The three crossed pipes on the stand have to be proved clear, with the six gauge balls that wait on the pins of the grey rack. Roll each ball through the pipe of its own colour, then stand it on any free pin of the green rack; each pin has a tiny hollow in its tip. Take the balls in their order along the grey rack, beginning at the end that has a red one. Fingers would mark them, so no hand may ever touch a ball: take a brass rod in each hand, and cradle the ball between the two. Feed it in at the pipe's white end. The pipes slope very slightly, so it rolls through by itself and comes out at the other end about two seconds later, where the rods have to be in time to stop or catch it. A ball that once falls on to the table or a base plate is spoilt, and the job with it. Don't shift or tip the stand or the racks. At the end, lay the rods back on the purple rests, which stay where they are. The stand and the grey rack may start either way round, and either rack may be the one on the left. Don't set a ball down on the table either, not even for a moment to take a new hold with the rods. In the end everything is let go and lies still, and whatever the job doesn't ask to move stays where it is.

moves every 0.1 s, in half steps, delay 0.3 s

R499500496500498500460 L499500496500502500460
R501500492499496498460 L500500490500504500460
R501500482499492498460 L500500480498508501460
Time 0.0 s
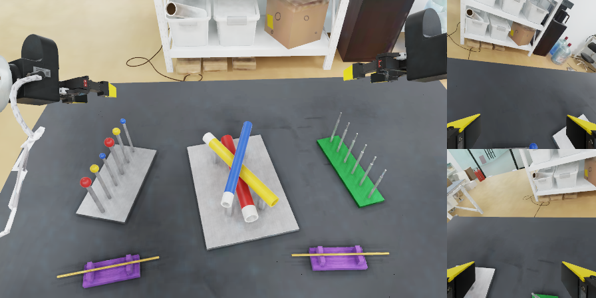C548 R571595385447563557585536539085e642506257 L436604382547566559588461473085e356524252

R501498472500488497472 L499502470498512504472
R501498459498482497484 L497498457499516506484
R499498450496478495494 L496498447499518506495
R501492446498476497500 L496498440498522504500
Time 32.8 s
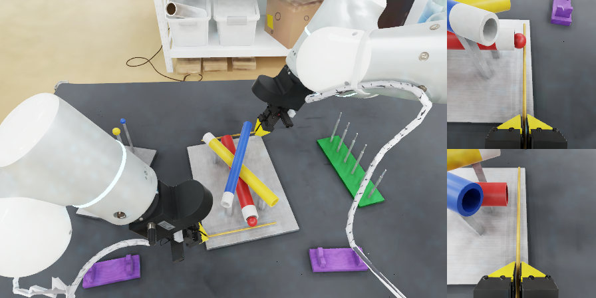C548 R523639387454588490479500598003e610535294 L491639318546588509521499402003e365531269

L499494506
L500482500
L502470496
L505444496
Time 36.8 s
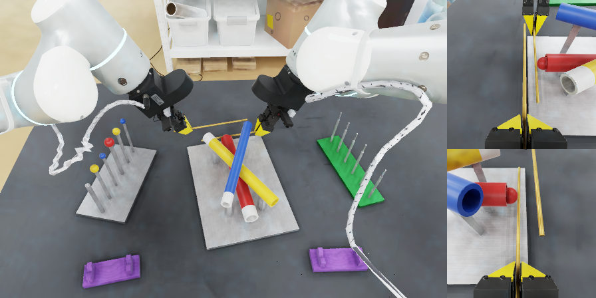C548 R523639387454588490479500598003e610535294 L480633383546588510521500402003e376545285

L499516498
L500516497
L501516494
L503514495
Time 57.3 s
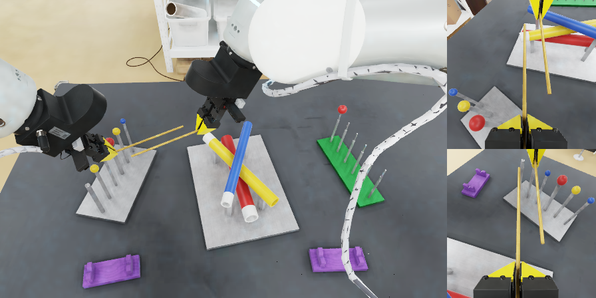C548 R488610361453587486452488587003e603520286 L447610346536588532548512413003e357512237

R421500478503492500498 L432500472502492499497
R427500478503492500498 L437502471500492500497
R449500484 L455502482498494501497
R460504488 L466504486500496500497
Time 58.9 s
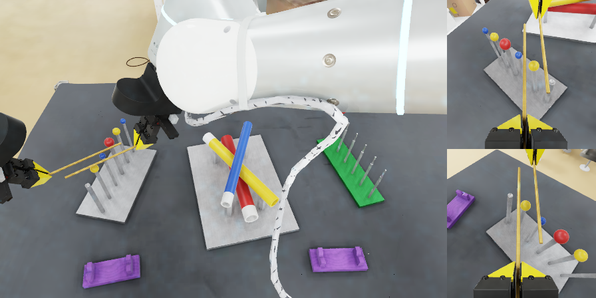C548 R459613354453587484445485582003e584525289 L420613335532587537555515418003e355508216

R495500497
R495500497
R495500497
R496500498
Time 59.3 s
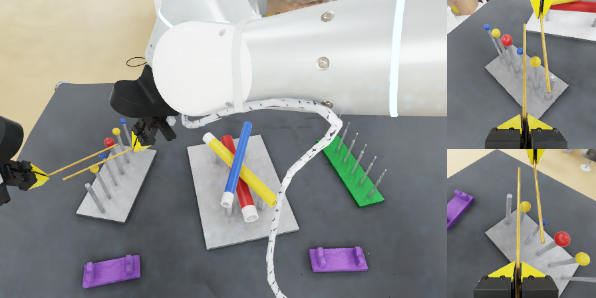C548 R458614353453587484445485582003e583525289 L419614335531587538556515418003e355508216

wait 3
R502504499 L502506496
R503508498502500499498 L503514495503500500497
R503522498 L503524495
R506534498 L505534493
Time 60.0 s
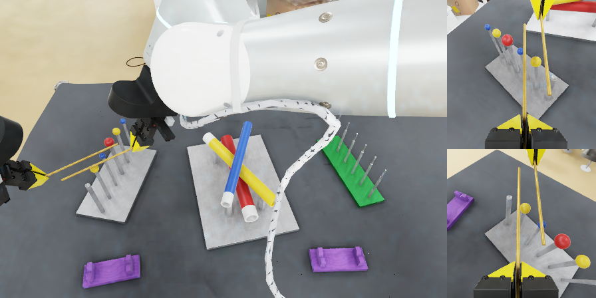C548 R458614353453587484445485582003e582525289 L419614335531587538556515419003e355508216

R507540499 L503536498
R507542499 L500536500
R507532502 L500526500
R504520505 L500518500
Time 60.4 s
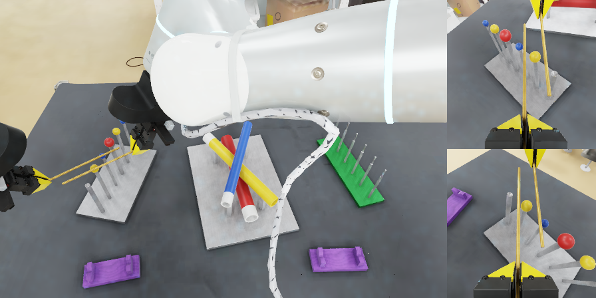C548 R458617353453587485444484582003e582526290 L419618335531586540556517419003e354508218

R502510506 L502506499
R501504507 L503500498
R499502508 L505498496
R499502508 L506498495
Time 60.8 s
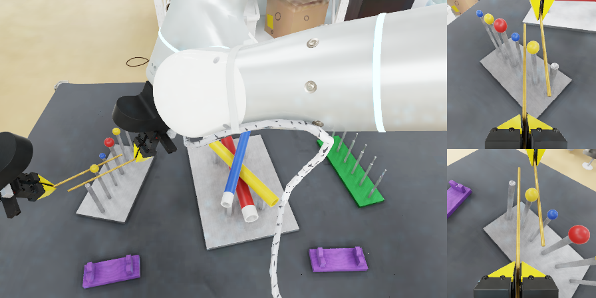C548 R458621353454587485444485582003e581528291 L419622334531587539556516419003e354510221

R499504506 L505498496
R500502503 L504498499
R501498502 L503494500
R501492502 L502490503
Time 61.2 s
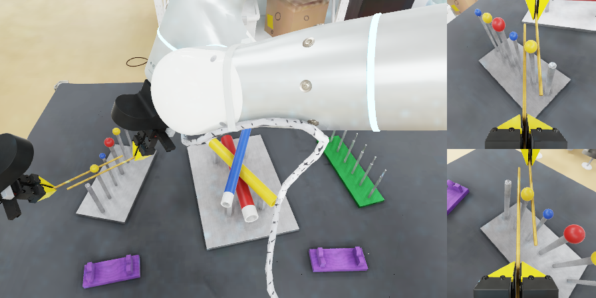C548 R457621354453587485444485582003e580528291 L419622334531587539556516419003e354510220

R500486503 L502486503
R500482503 L502484503
R501478504 L502478503
R501474504 L504476502
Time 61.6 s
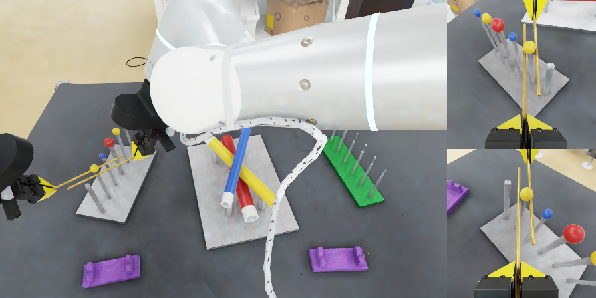C548 R457621354454587484444485582003e580528291 L419621333531587539556516419003e354509220

R501470504 L502468503
R500466503 L501466504
R500466503 L501464504
R500466503 L501464504
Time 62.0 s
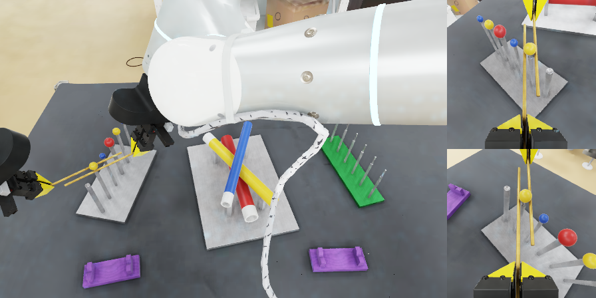C548 R457618354454587484444485582003e580527290 L419618333531587538556516419003e354508217

R501470502 L501468504
R501474502 L499474506
R501482502 L501482504
R501488502 L502488503
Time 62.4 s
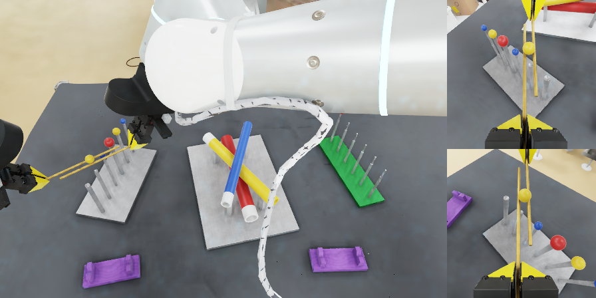C548 R457613354454587485444485582003e581526289 L420613333531587538556516419003e355507214

R503494500 L501494502
R501498502 L498498501
hold
hold
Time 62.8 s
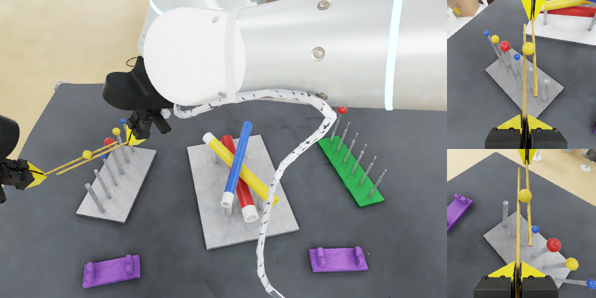C548 R457610354454587485444485582003e581525289 L420611333531587539556516419003e356506212

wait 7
R504500502 L504498502
R508500504 L508496504
R512500509 L512496506
R513502510 L515498509
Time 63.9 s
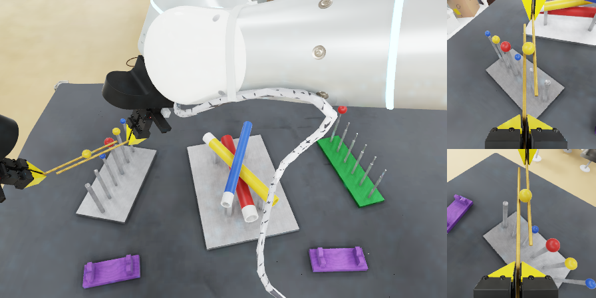C548 R457610354454587485444485582003e582525289 L419610333531587539556516419003e356506212

R518502514 L518500514
R521500517 L522500516
R527500522 L529498521
R531502524 L531498524
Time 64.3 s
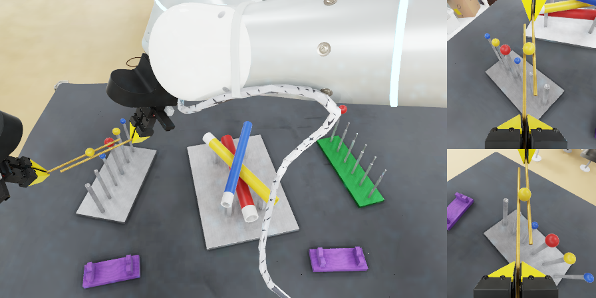C548 R459610355454587485444485582003e583525289 L421610334531587539557516419003e356507213

R537502527 L535498526
R538502529 L537498524
R538500529 L538498526
R538500529 L538498526
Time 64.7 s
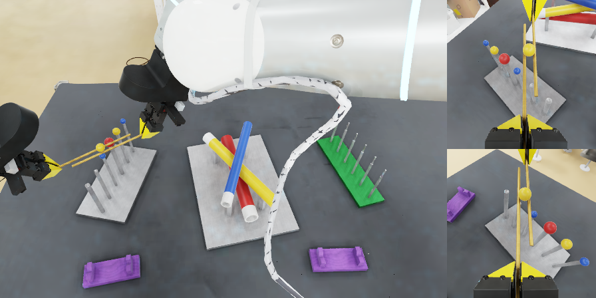C548 R463610359454587484444485581003e585525290 L426610337531587539557516419003e355508218

R538500529 L539498528
R538502529 L539498528
R538502529 L538498529
R539502528 L537500527
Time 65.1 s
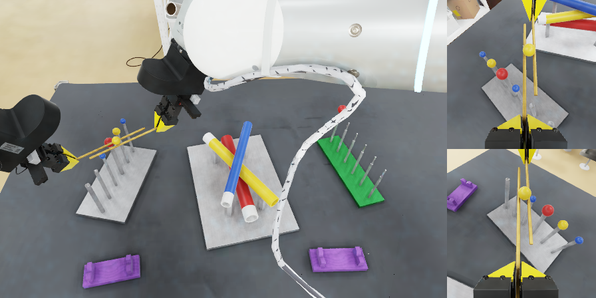C548 R470610363454587484444485582003e589526290 L433610342531587539557516419003e355509225

R539500528 L538500526
R538500529 L538500526
R538500529 L539498528
R538502529 L539498528
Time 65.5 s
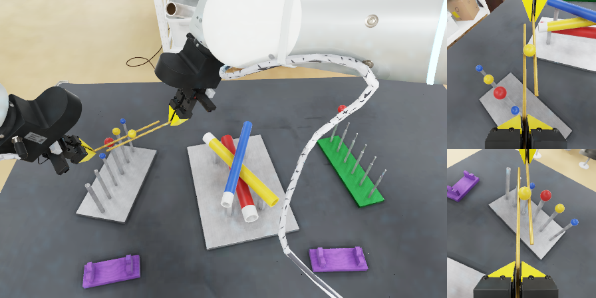C548 R477610368454587484444485582003e592527291 L439610346531587539557516419003e356511232

R538502529 L538498526
R538502529 L538498526
R539500528 L538498526
R539500528 L541498526
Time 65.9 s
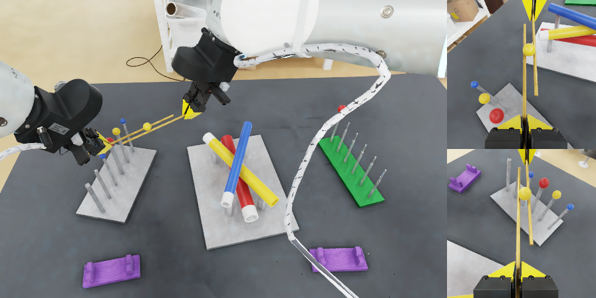C548 R483610372453587484444485581003e595528292 L446610351531587539557516419003e358512239

R538502529 L541500526
R538502529 L538500526
R539508528 L538504526
R539510528 L538510526
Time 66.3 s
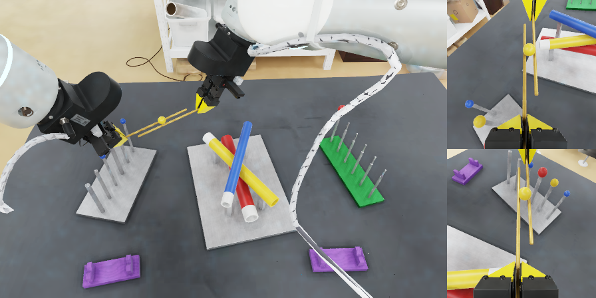C548 R490610377453587484444485581003e598529292 L452610355531587539557516419003e361514246

R538522526 L538518526
R537528524 L537526524
R537538524 L535534526
R536546523 L534542524
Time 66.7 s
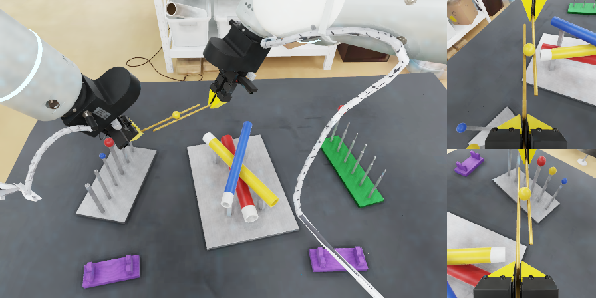C548 R496611381453587484444485581003e601530293 L459611360531587539557516419003e364516252

R530554519 L529550521
R527558515 L524556517
R516540508 L513540510
R512538506 L509538508
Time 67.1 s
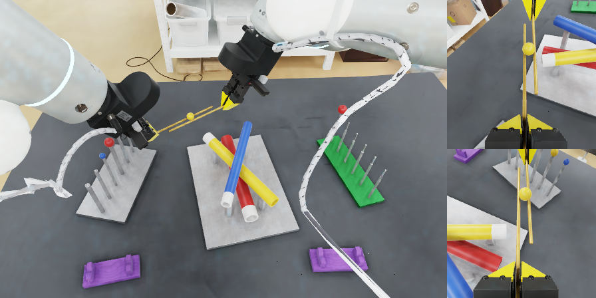C548 R503617386453587485444484582003e603533295 L465617365531586539556516419003e367520261

R508536507 L507534509
R509540505 L508536507
R508536504 L504532505
R506530501 L502526506
